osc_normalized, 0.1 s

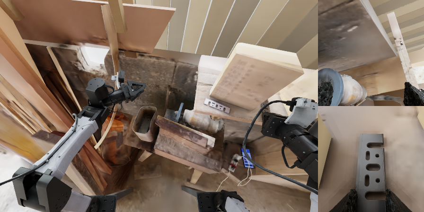R 287 -397 393, 79 -23 -57, -29 -96 0, 28. L 469 61 327, 46 -88 -11, -30 -27 92, 67. Camera 110 -3 785, 50 -2 -87, -2 -100 1

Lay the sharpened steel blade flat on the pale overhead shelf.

[-0.005, -0.010, 0.001, -0.009, -0.003, -0.014, 0.02, 0.000, 0.000, 0.000, 0.000, 0.000, 0.000, -0.45]
